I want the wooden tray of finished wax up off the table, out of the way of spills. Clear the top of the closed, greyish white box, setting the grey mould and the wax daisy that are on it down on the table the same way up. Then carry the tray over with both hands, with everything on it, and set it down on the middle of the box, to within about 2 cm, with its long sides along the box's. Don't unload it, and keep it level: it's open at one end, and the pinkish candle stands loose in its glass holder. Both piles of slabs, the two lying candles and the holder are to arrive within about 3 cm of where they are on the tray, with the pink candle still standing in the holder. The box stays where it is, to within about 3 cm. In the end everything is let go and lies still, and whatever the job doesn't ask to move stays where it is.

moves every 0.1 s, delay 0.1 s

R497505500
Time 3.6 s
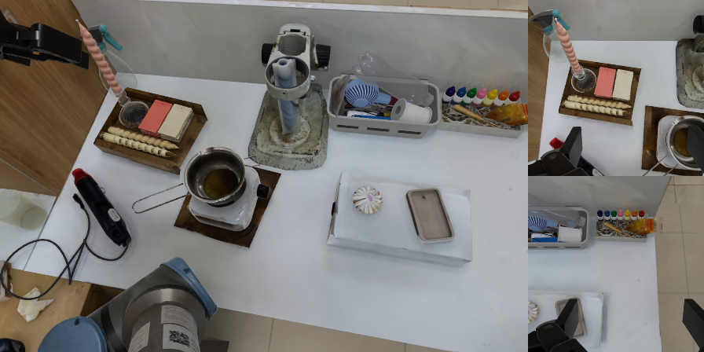C562 R596590314509588547598499483088 L417590347510588546598498482088

R495511499499499500500
R487526498496498501500
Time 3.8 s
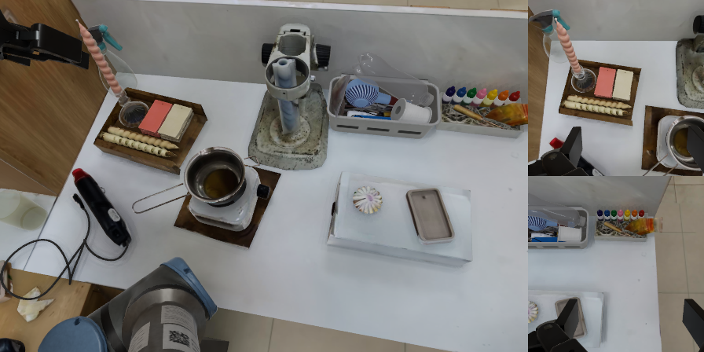C562 R596591314509588547598499483088 L417590347510588546598498482088

R481536497494496501500
R471551497489494502500
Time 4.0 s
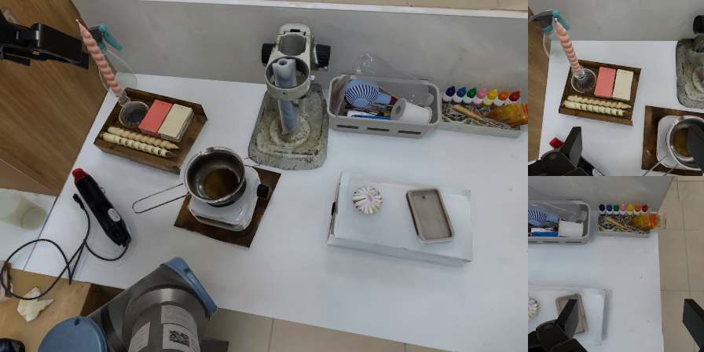C562 R593596313508589545599499484088 L417590347510588546598498482088

R466558497487492502500
R462564498483491502500
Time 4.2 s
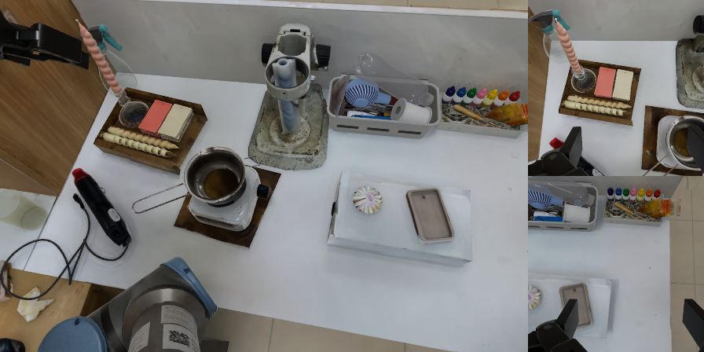C562 R588605313505592539599499488088 L417590347510588546598498482088

R461565498482491501500
R461564500482491500500
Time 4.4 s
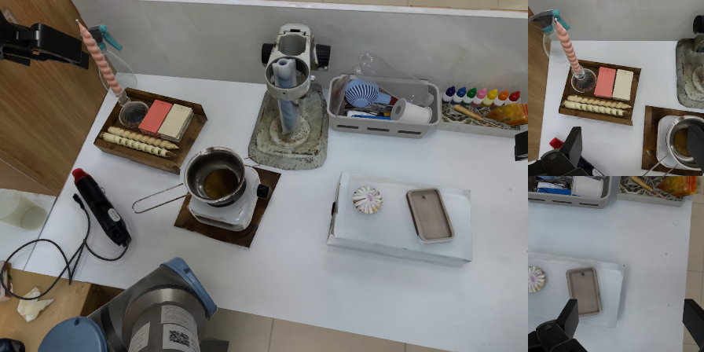C562 R581616313502596529600500494088 L417590347510588546598498482088

R460564499482490500500
R464564500484491500500
